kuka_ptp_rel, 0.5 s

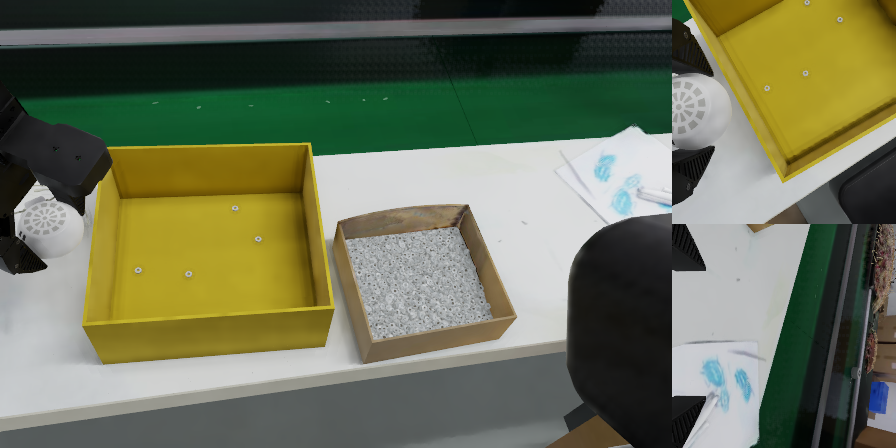R joints 27 -21 -49 -134 -10 51 61, 379 -437 132, 76 33 -57, 40 -92 0, 108. L joints -63 77 -60 -104 -7 -5 -84, 432 361 140, 13 -8 -99, -84 52 -15, 65. Camera 34 185 712, 54 -20 -82, -18 -98 12

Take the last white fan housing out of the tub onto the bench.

L: PTP_REL {A1 5.87, A2 4.00, A3 -3.66, A4 1.25, A5 -2.11, A6 -0.55, A7 10.09}
L: GRIP(49.9)
